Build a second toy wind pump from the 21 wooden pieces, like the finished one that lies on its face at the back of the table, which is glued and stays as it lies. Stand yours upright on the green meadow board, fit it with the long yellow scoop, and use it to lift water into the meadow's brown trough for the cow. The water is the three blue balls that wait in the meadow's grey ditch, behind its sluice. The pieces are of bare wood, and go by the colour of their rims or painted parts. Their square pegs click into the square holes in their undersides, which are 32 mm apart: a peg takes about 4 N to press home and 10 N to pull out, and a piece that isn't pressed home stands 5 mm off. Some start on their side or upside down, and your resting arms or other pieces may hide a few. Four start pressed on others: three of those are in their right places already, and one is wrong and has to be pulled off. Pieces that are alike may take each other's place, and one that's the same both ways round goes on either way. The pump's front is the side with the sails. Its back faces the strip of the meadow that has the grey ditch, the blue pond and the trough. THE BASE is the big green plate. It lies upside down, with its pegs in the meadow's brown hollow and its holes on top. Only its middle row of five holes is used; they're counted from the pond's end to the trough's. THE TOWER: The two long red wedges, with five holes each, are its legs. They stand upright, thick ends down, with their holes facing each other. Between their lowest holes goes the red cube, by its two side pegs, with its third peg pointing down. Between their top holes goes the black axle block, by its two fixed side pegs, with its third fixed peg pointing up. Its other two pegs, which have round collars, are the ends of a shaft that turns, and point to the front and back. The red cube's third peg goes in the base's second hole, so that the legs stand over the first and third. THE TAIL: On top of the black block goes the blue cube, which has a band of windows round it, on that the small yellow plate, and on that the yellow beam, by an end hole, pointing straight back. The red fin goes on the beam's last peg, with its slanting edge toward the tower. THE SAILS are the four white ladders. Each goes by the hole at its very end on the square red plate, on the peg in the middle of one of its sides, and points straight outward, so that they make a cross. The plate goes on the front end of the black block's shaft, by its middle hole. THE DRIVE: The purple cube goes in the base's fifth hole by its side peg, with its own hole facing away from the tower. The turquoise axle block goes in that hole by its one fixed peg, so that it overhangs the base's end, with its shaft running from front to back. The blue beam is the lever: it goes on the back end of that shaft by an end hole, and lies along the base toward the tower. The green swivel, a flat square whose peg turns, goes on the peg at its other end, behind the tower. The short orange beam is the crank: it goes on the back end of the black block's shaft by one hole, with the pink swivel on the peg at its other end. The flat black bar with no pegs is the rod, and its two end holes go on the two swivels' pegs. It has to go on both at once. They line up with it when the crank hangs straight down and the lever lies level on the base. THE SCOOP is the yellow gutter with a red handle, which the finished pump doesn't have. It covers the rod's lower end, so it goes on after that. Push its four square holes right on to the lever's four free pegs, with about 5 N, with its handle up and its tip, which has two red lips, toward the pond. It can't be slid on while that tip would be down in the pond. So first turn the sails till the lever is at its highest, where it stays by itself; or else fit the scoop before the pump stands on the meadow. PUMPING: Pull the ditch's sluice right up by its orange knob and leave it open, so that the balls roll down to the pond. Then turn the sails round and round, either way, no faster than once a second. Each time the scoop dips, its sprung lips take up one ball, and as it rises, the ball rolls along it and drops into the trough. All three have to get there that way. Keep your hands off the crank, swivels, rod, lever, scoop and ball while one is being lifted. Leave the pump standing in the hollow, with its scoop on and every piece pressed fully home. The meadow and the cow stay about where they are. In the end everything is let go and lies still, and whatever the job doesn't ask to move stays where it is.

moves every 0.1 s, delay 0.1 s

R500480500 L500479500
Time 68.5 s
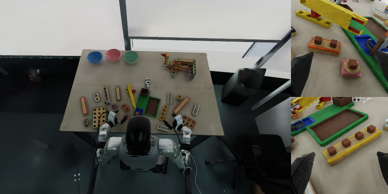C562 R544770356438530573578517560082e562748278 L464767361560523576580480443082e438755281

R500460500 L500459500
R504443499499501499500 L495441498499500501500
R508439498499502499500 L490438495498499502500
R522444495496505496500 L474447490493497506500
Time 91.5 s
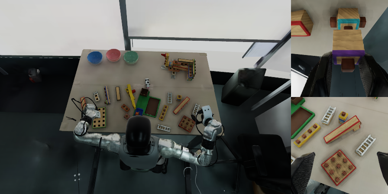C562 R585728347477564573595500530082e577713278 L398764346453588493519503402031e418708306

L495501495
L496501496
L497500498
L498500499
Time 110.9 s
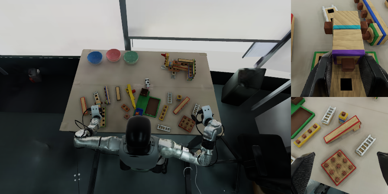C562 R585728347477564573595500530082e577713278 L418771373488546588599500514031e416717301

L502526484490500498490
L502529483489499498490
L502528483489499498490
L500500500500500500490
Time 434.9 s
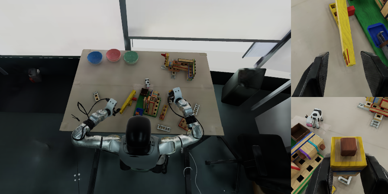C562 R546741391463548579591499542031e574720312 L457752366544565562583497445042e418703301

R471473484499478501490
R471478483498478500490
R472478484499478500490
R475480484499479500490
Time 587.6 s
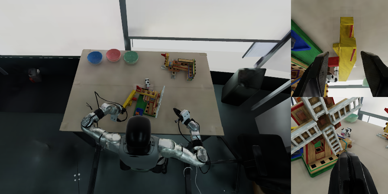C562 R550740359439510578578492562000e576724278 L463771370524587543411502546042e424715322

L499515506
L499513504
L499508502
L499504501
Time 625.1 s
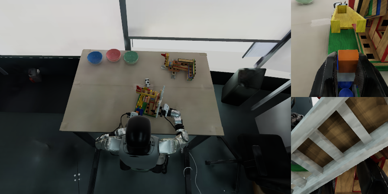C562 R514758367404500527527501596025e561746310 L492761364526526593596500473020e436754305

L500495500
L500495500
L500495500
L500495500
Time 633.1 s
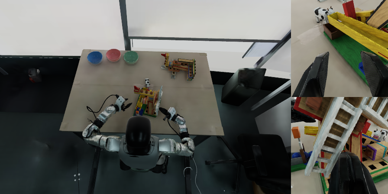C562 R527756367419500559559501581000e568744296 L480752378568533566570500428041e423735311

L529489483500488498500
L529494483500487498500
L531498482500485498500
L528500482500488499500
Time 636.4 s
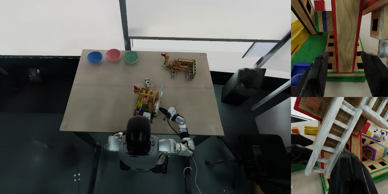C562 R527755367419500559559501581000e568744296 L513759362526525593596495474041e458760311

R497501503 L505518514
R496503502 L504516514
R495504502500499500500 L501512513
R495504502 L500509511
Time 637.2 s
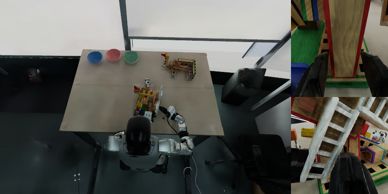C562 R526755369420499559559501580000e567744297 L515766368525526593597494475031e459760311

R498502498 L501499501500501499469
R498502498 L501499501500501499469
R498501499 L501499501500501499469
hold
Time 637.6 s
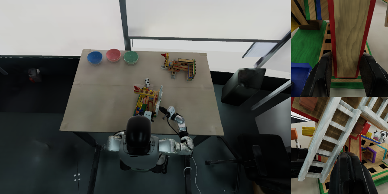C562 R526756369419499559559501581000e567745297 L515766368525526593597494475031e459760311

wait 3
L501497502
L501495502
R500500501 L500495502
L498495503
R500501501 L498496503501501499490
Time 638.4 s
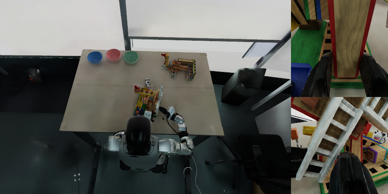C562 R526756369419499558558501581000e567745297 L515766368526527593597495475031e459760312

L497495503
R501501502 L499496502501501500490
R501500503 L500497502501500501490
R501500503 L501498502501500502490
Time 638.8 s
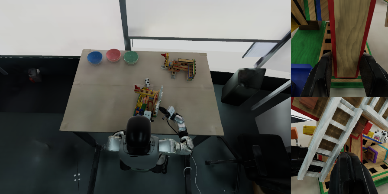C562 R526756369419500558558501581000e567745298 L514766368527527592596496473031e458760312

R501500502 L502498501502500502490
R500500502 L503499501502500503490
R500500502 L503500501502499503490
L502500501
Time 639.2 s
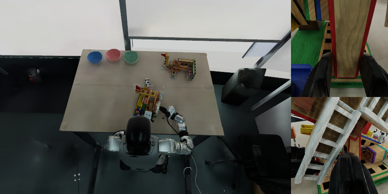C562 R526756370419500559559501581000e567745298 L515766367526527593596499473031e459759312

L501501501
hold
hold
hold
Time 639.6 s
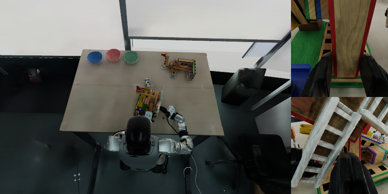C562 R526756370419500559559501581000e567745299 L515766367525526593597500474031e459759312

hold
L500501501500501500523
L500501501500501500523
L500501501500500501519
L498500501
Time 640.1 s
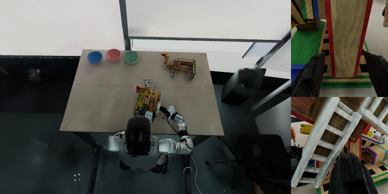C562 R526756370419500558558501581000e567745299 L516767367527526593596499473053e459759312

hold
hold
hold
L497491492
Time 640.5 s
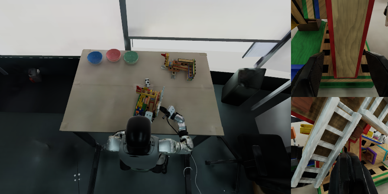C562 R526756370419500558558501581000e567745299 L515767368526526593596500473053e459759312

L495481484
L489466483499503499500
L484457486499506499500
L474453498498512500500
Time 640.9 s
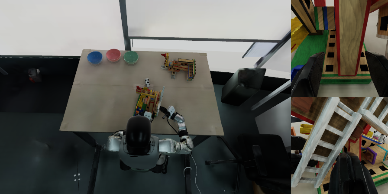C562 R526756370419500558558501581000e567745299 L511756364527525593596501472053e455758314

L469455507498516500500
L466469512497518501500
L468480512496518500500
L472488511497515499500
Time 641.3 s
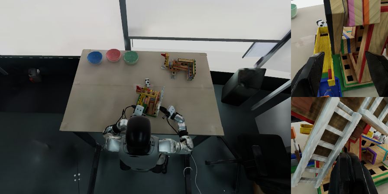C562 R526756370419500558558501581000e567745299 L499745368544529585589503454053e442750318

L472491513498515498500
L469496515498516498500
L469497517498512499500
L469501518500511499500
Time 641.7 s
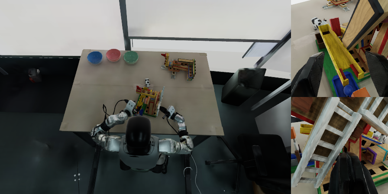C562 R526756370419500558558501581000e567745299 L490745372560533573577500437053e429742315

L468507518500512499500
L465511518500511500500
L476504514501506500500
L482507510501503500500
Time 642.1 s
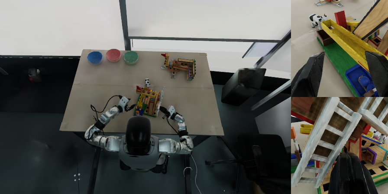C562 R526756370419500558558501581000e567745299 L482749376570534563567497426053e424738311

L485511508501503500500
L484514508
L486511507501502501500
L489508506
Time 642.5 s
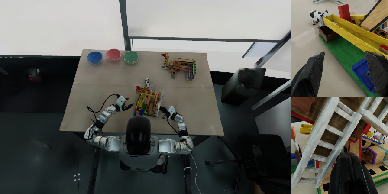C562 R526756370419500558558501581000e567745299 L479753378573533560564497423053e424738311

L490507506501501501500
L491505506
L490504505501500500500
L491504505501500500500
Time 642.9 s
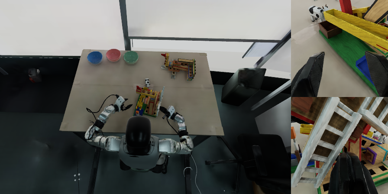C562 R526756370419500558558501581000e567745299 L477756379574534558562497422053e425739311

L491504505501500500500
L492502504
L493499504
L495497503
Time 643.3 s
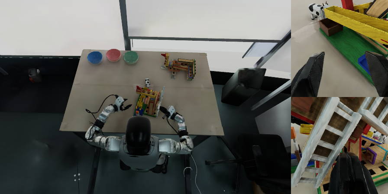C562 R526756370419500559558501581000e567745299 L476758379575534557561497421053e425740311

L495497503
L495497503
L495497503
L496497503
L497497502
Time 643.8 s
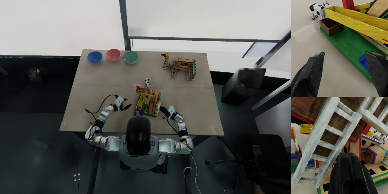C562 R526756370419500559558501581000e567745299 L475758380575534557562498421053e425740311

L498498502
L499499501
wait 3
R499499498
R498499495
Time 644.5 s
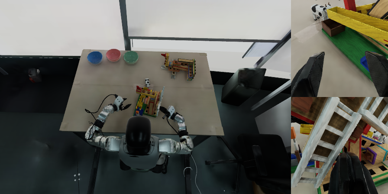C562 R526756370419499559559501581000e567745298 L475757380574533558562498422053e425739311

R497497488
R497496483
R494487475
R493478470
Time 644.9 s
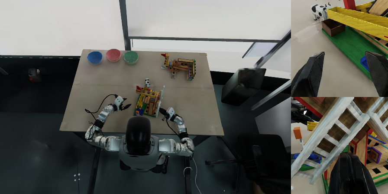C562 R525755365419500559559501581000e569742293 L475757380574533558562498422053e425739311

R492468471
R492461476
R494457485
R496455492
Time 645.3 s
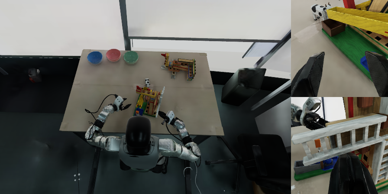C562 R522743356418500558558500582000e574734287 L475757380574533558562498422053e425739311

R499455503
R502458510
R506463520
R508468527
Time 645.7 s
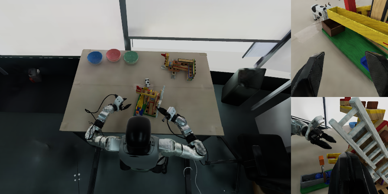C562 R522727358418499557557499582000e577725290 L475757380574533558562498422053e425739311

R511477535
R513487538498502499500
R511501527496502499500
R513508529496503499500
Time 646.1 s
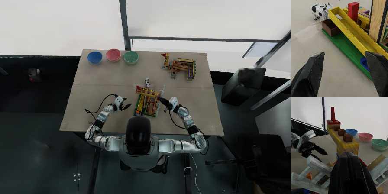C562 R524718369418497557557498582000e577723299 L475757380574533558562498422053e425739311

R513511534496502499500
R511509529498502498500
R512520528497503497500
R512525530498502497500
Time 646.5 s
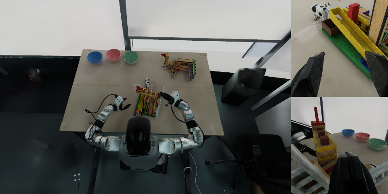C562 R527721378418497557557501582000e575726307 L475757380574533558562498422053e425739311

R510518525499502498500
R511525522499503497500
R510531520499502498500
R508524517
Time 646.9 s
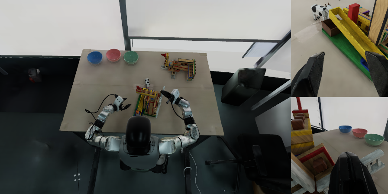C562 R529729386418497557557502582000e571730313 L475757380574533558562498422053e425739311

R508529511500502497500
R506534507
R504528505
R504530499
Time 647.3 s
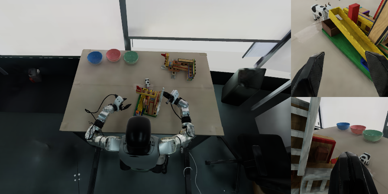C562 R530739389418498558558501582000e567735316 L475757380574533558562498422053e425739311

R501534492
R500529493
R498526487
R497526480
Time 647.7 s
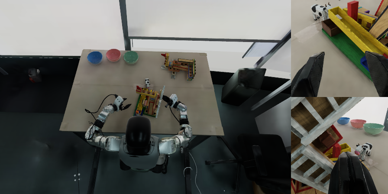C562 R530748387419498559559501581000e565739314 L475757380574533558562498422053e425739311

R496521482
R493514478
R491513471
R492510475
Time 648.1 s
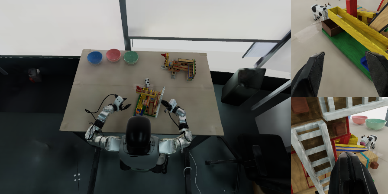C562 R529756378420499560560502580000e566742307 L475757380574533558562498422053e425739311

R491502474e506504476
R491498471e507501473
R492497473
R493491480
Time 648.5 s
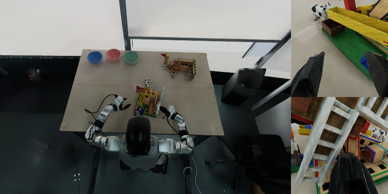C562 R526756368419499559559502581000e568743298 L475757380574533558562498422053e425739311

R494490483
R495490483
R496492486
R497494489
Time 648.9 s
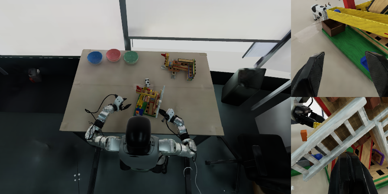C562 R524753363419499558558500581000e570741293 L475757380574533558562498422053e425739311

R499496492
R499494492
R499491490
R499493492
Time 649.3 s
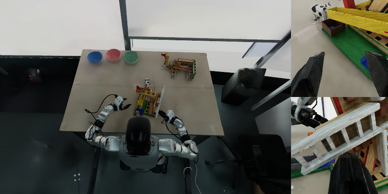C562 R523751359418499558558500582000e571739290 L475757380574533558562498422053e425739311

R500496497
hold
R502501500
R502502500
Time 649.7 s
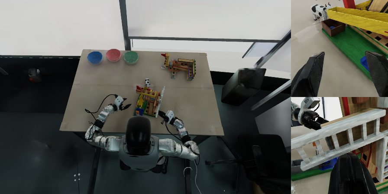C562 R522749359418499558558500582000e572738289 L475757380574533558562498422053e425739311

R502502500
R501502500
R501502500
hold
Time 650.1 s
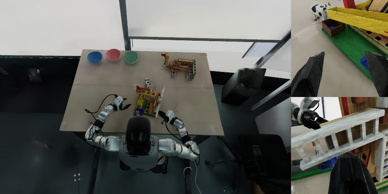C562 R523750359419499558558500581000e573737289 L475757380574533558562498422053e425739311

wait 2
R499492494
R497484489499501499500
R496468489
R495457491
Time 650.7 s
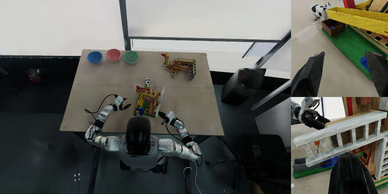C562 R522746356419503559559500581000e575732287 L475757380574533558562498422053e425739311

R497452500
R499451507501500503500
R503456519501500503500
R506460526
